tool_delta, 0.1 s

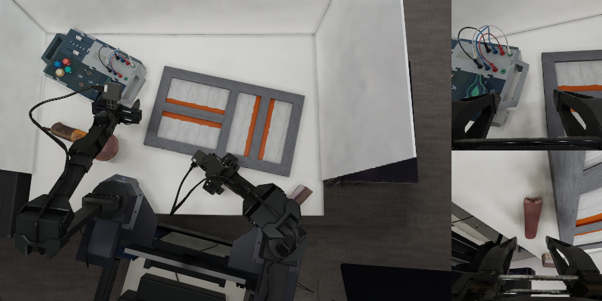R 9 1130 65, 27 94 -21, 59 1 81, 62. L -333 1003 330, 10 70 70, 97 8 -22, 67. Camera 1202, 0 99 16, 100 0 0

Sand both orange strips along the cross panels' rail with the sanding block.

R503500507500500500499 L500500500
